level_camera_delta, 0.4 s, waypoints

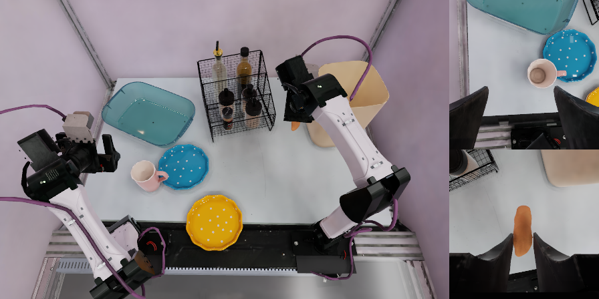R 193 665 512, 18 79 59, 98 -7 -20, 25. L -373 654 387, 7 58 81, 100 -1 -9, 86. Camera 943, -3 86 52, 100 4 0

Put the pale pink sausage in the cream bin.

R633431589522534489475 L500500500500500500500
